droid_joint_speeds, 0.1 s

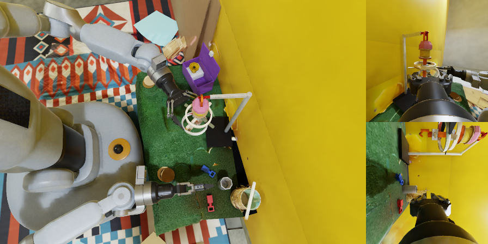R joints -83 69 12 101 -71 -25 15, 517 -228 131, 100 -9 1, -1 0 100, 17. L joints 45 -48 11 -92 -44 -1 35, 508 -16 182, 39 -91 -11, -91 -40 5, 89. Camera 422 -247 848, 7 34 -94, 98 -19 0

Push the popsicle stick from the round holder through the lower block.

[0.15, 0.19, 0.39, -0.19, -0.04, -0.02, -0.20, 0.83, 0.00, 0.00, 0.00, 0.00, 0.00, 0.00, 0.00, 0.23]
